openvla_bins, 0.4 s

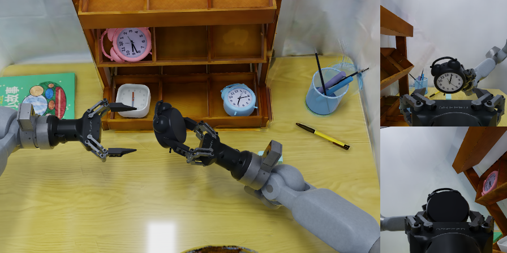R -45 2 1061, -88 -46 -13, 18 -56 81, 86. L -118 5 1062, 100 -2 3, 4 88 -47, 101. Camera 1167, 0 -45 -89

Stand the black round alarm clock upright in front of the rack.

128 128 128 128 128 128 112 135 128 128 128 128 128 255
